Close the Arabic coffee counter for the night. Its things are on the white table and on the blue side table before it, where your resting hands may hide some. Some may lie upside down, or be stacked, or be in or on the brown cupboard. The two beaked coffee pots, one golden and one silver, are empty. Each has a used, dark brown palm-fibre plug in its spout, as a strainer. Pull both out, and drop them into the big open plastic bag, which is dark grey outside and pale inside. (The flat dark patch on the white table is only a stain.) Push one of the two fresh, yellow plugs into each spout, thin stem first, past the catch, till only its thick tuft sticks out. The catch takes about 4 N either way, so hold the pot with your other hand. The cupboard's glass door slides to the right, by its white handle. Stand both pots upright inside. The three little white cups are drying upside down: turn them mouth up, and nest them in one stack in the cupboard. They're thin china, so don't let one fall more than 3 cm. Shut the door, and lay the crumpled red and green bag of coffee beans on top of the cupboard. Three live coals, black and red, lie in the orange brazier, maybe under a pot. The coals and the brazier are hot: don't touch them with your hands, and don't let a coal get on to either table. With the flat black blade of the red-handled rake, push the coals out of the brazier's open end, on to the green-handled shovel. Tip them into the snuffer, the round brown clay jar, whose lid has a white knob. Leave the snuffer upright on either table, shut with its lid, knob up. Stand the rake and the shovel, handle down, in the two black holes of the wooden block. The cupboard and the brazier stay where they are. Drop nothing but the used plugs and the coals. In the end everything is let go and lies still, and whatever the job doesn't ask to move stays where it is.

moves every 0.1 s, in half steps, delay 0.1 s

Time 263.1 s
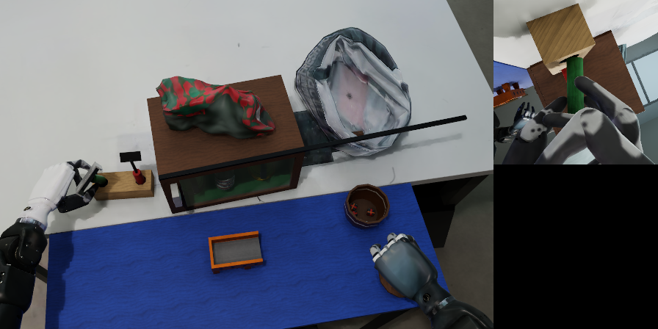C562 R570721318480595522421471554033e631694239 L421718359588534532483459590016e405687258

L497504492
L499506490
L501506492
L499504494496500500490
L500506498492500499490
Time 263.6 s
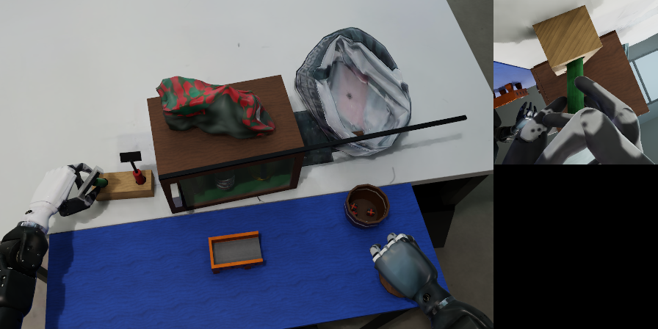C562 R570721318480595522421471554033e631694239 L422719358589534532484459590016e405688257

L500506500488500501490
L500506504486500499490
L501506506484502498490
L501504508484502498490
L499504510482500500490
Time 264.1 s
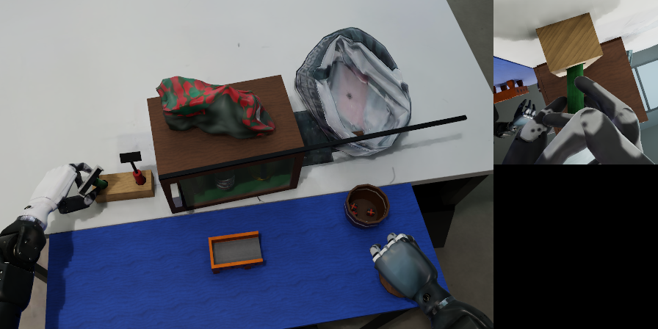C562 R570721318480595522421471554033e631694239 L421720358589536528484468593016e405686259

L499504508488500501490
L500502504
hold
hold
hold
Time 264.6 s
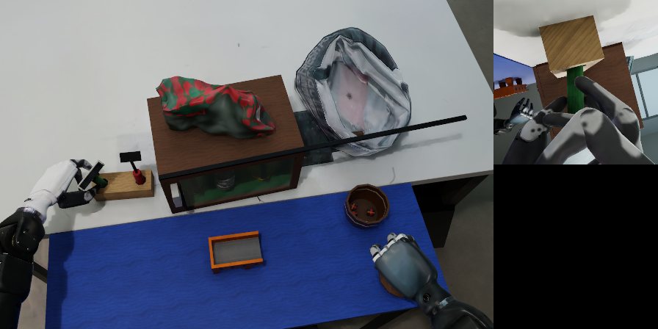C562 R570721318480595522421471554033e631694239 L421720359589538526484474595016e406684262

hold
L500504498
hold
L502504502492498499490
L501506506486496497490
L501508508484496498490
L503508510484498498490
L505508511488500499490
L505508511490500499490
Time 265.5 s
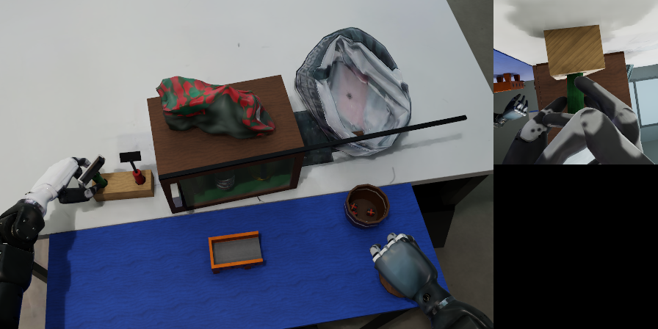C562 R570721318480595522421471554033e631694239 L421722361589540523482485597016e408682266

L505506509
L505506507
L504500504502502500521
L504498504502502500521
L504496504502500500512
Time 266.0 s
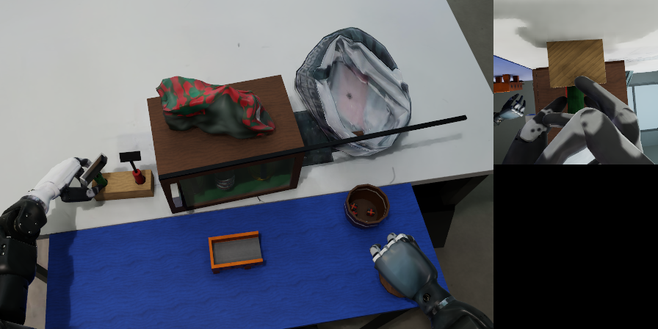C562 R570721318480595522421471554033e631694239 L421725361589540521481490598022e411681269

L504496502
hold
hold
hold
hold
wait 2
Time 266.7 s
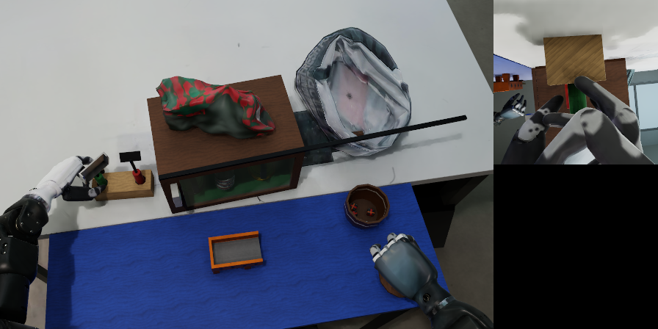C562 R570721318480595522421471554033e631694239 L422724362589540521482489598028e411681269

hold
R521512486487506493500 L486488497
R545526472475510485500 L475476493
R553526469476508482500 L461478490502496504500
R555524469476508482500 L455486488503492506500
R536526481483506486500 L451494469500494502500
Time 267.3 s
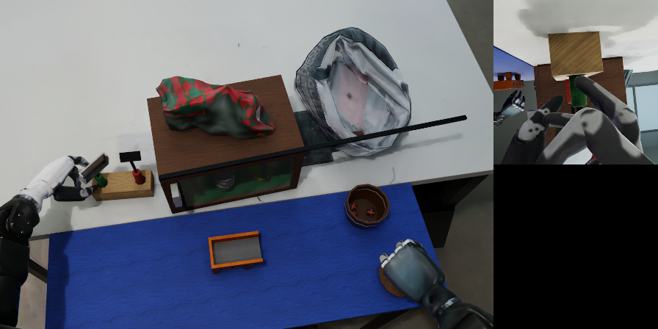C562 R577726312489599508423487562033e633691239 L418722361588541522481488597028e408679267

R515530495495502491500 L445500448494498497500
R502522500 L456502461
R496518500 L470492461500502500500
R496514502 L486484456502506498500
R496516500 L488484455502508498500
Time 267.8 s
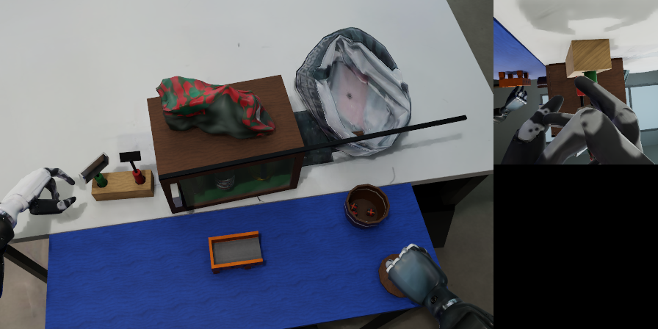C562 R581731311495600503424494564033e634690239 L409720352588541523480489597028e401679259

R496510500 L483494470
R496504500500498502473 L489500485
R496502500500498502473 L500498496
R500500500500500500491 L504498498
R500500500500500500491
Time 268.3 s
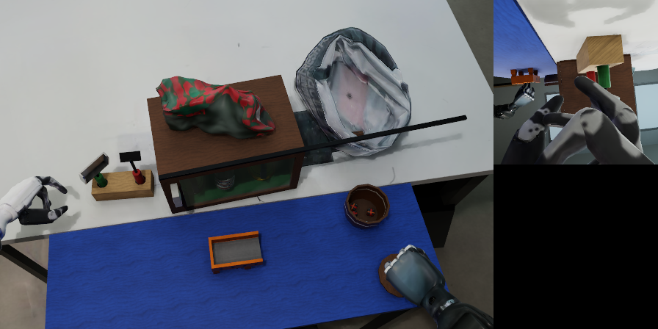C562 R580732311494600503423494564018e633690238 L406719347589541522481489598028e397678254

R500500500500500500491
R500488500
R500480502
R500478502
R501476506
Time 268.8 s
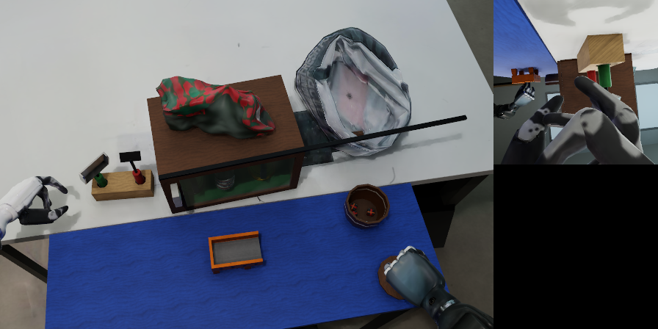C562 R580732310494600501423494564018e634690238 L406718347589541521482489598028e397678254

R501476506
R502476504
R502478504
R502478504e500498502
R502482504
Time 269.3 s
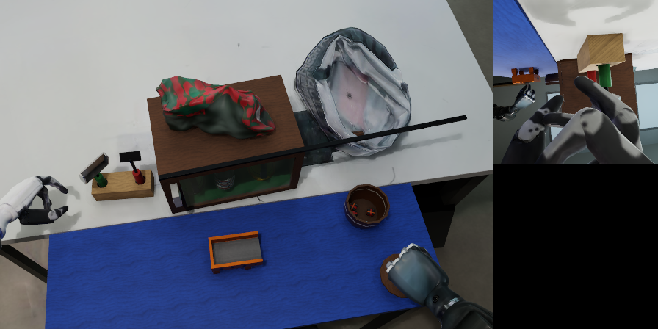C562 R580728310494600502423495564018e635688240 L406718347589541521482489598028e397678254

R500490502
hold
hold
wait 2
R490472523502496500490
R483448547502490500490
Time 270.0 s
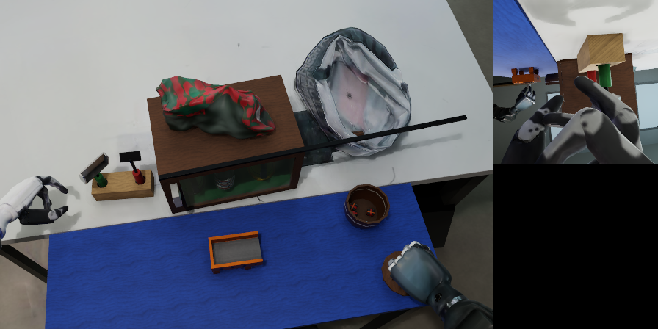C562 R580726310494600500423495563018e634687243 L406718347589541521482489598028e397678254

R474426580506484501490
R472420598508482501490
R470434600510484501490
R468450595510486503490
R466464583506486505490
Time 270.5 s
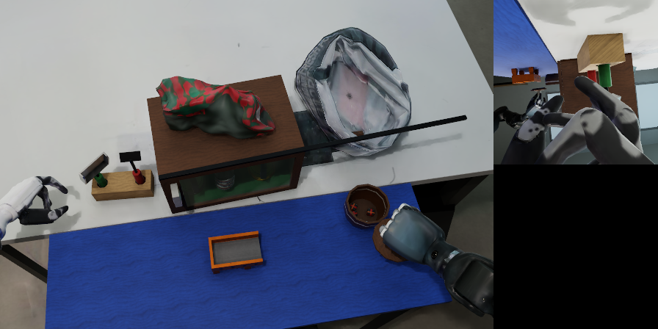C562 R574714326493600500415494553018e632682257 L406718347589541521482489598028e397678254

R464476575506486505490
R467484565506490503490e480472556
R471492551504492502490e485466549
R481482546506494501490
R488480543506496501490
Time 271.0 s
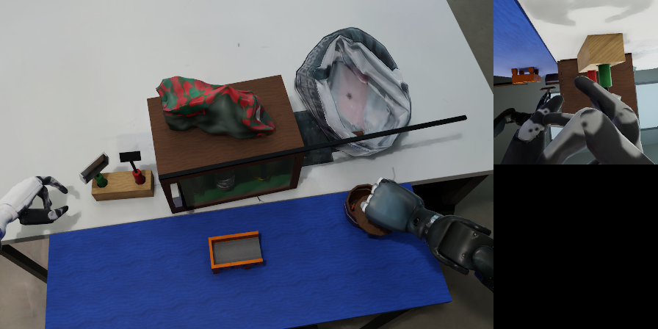C562 R567714339492600499411493544018e627678269 L406718347589541521482489598028e397678254

R487494531
R486502523e496474524
R486502519502496500490e498466522
R496488520
R504484522506500501490
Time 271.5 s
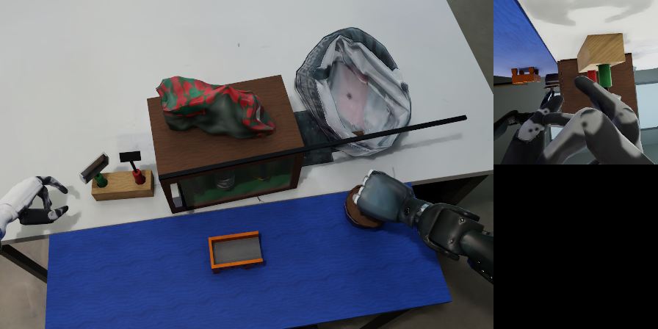C562 R565716344493600498409494541018e625674274 L406718347589541521482489598028e397678254

R503502510
R501508506e504484504
R500506502e504484504
R503494506
R503486510
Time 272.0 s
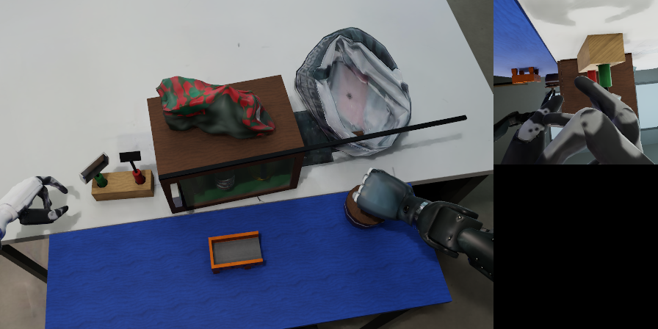C562 R565717345493600499409494540018e625672275 L406718347589541521482489598028e397678254

R501492506
R502494504
R500494504
R500496504
hold
hold
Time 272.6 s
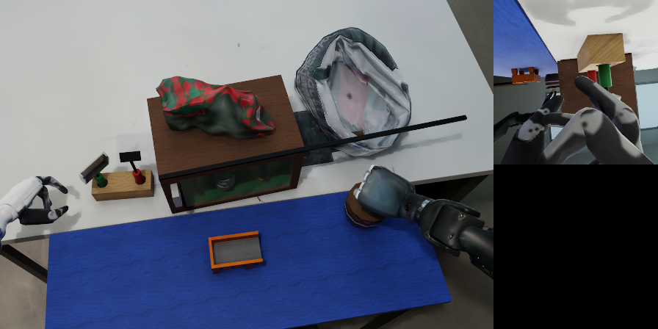C562 R565716346493600500409493541018e626672275 L406718347589541521482489598028e397678254

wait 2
R502506502
R502512502500500502490
R502514500
R500518498
R498522496e500492504
R496522496e499490506
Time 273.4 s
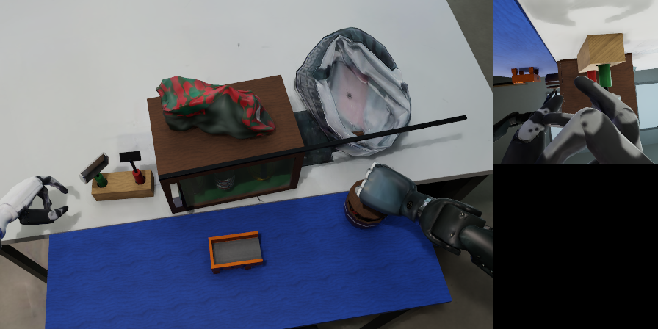C562 R566717347491600501409491541018e626672275 L406718347589541521482489598028e397678254

R500510498498500500521
R502500500500500500521
R500502498500500500512
R500502498498500500505
R500504498
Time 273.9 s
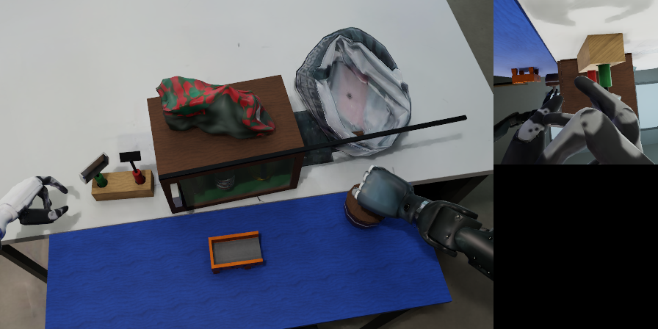C562 R565718347491600501409491541029e625671276 L406718347589541521482489598028e397678254

R500504498
R500504498
R500504496
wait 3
R502484498
R504468498
R519450496
R531438491
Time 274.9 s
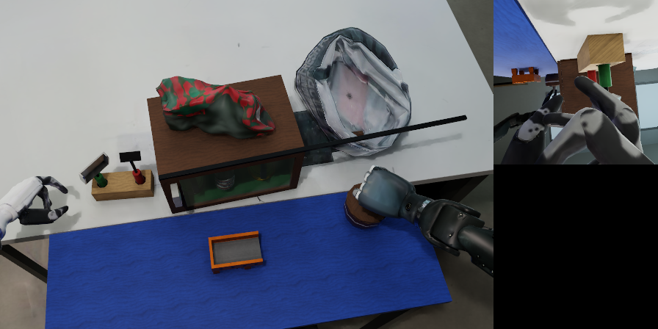C562 R565716346490599498409492541029e627668275 L406718347589541521482489598028e397678254

R548440487
R558446482e540436466
R543468488e526452476
R526478503504502496500
R507486507
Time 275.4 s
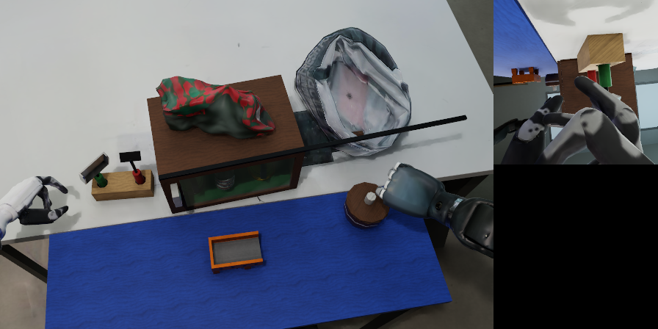C562 R574706342491600499409492541029e633659270 L406718347589541521482489598028e397678254

R500494502
R498496502
hold
hold
hold
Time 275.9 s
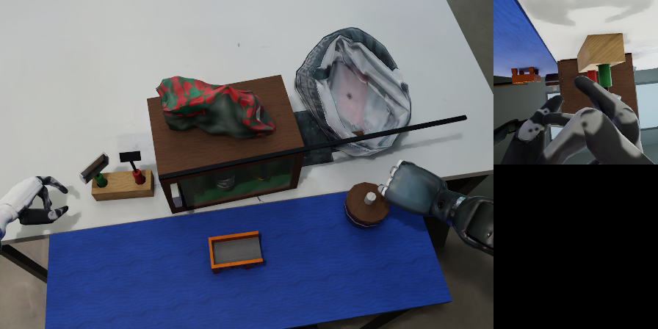C562 R574705343491600500409492541029e633658270 L406718347589541521482489598028e397678254

hold
hold
hold
hold
hold
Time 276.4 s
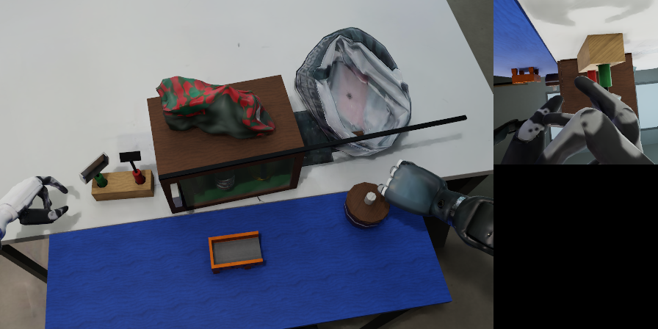C562 R574705343491600500409492541030e633658270 L406718347589541521482489598028e397678254

hold
hold
hold
hold
hold
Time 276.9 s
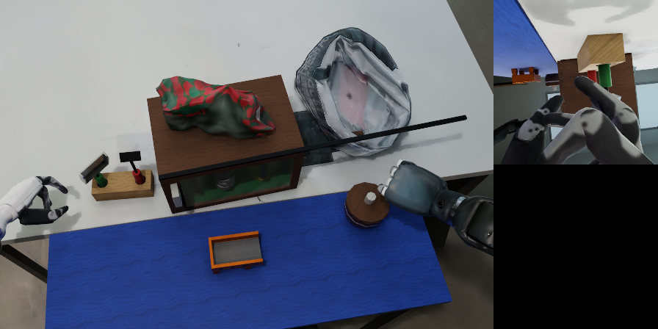C562 R574705343491600500409492541030e633658270 L406718347589541521482489598028e397678254

done
